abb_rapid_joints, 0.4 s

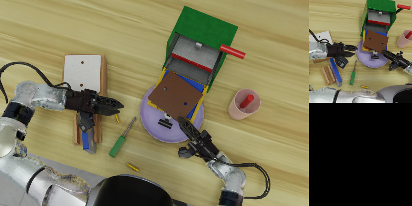R joints -9 -18 2 17 -91 -57 -23, 274 -31 97, 53 85 0, 0 0 -100, 9. L joints -27 75 -31 19 22 -77 -8, 236 137 172, 21 -90 -39, 29 -32 90, 31. Camera 73 -18 978, 25 8 -97, 31 -95 0
T_ROB_R: MoveAbsJ [-8.7,-18.4,2.3,16.8,-90.8,-57.2,-23.3], vmax, fine, tool0;
T_ROB_R: g_MoveTo 9.2;
T_ROB_L: MoveAbsJ [-26.7,75.1,-31.1,19.3,22.3,-76.6,-8.3], vmax, fine, tool0;
T_ROB_L: g_MoveTo 30.5;

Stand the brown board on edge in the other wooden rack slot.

T_ROB_R: MoveAbsJ [-8.3,-18.4,1.6,14.9,-88.7,-57.9,-20.6], vmax, fine, tool0;
T_ROB_R: g_MoveTo 0.0;
T_ROB_L: MoveAbsJ [2.3,64.7,-0.7,-4.7,39.4,-66.2,13.3], vmax, fine, tool0;
T_ROB_L: g_MoveTo 31.0;
